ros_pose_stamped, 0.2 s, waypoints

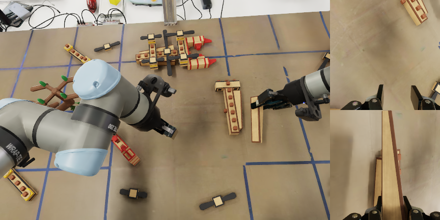R 491 -300 97, 4 63 -78, 2 78 63, 30. L 379 13 199, -2 -36 -93, -58 -76 30, 41. Camera 181 -18 786, 41 5 -91, -2 -100 -7
right_pose: {position: {x: 0.4912, y: -0.2996, z: 0.0975}, orientation: {x: 0.015, y: 0.943, z: 0.333, w: 0.017}}
right_gripper: {position: 0.0299}
left_pose: {position: {x: 0.3792, y: 0.0134, z: 0.1985}, orientation: {x: 0.937, y: -0.298, z: 0.048, w: 0.178}}
left_gripper: {position: 0.0412}

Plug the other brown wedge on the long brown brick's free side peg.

right_pose: {position: {x: 0.4772, y: -0.2446, z: 0.1084}, orientation: {x: 0.057, y: 0.918, z: 0.392, w: 0.018}}
right_gripper: {position: 0.0003}
left_pose: {position: {x: 0.4136, y: -0.1034, z: 0.1978}, orientation: {x: 0.931, y: -0.218, z: 0.033, w: 0.290}}
left_gripper: {position: 0.0419}
